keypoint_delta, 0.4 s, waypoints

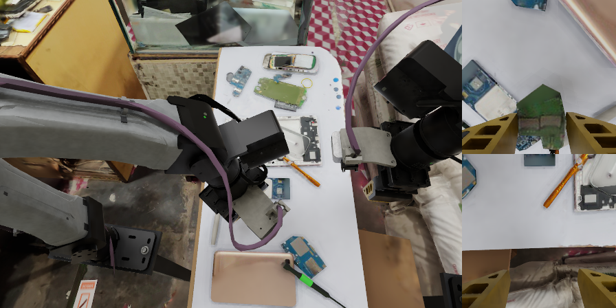R 197 452 195, -26 96 9, 6 -8 100, 55. L -13 516 165, 22 97 -7, -71 11 -69, 38. Camera 552, -7 88 47, 100 8 0

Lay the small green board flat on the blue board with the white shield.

R500500500500500504500500496 L533509540500499501492502494
